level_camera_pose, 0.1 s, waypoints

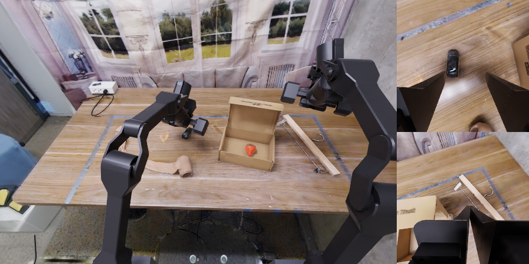R 358 399 499, 24 79 56, 91 1 -41, 0. L -49 569 571, 21 89 41, 90 0 -44, 63. Camera 653, -1 72 69, 100 2 0
R589600375524579556591501459000 L488642393521589541590500456063

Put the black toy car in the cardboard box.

R590599375525579556591500459001 L480644396520589541590500456062
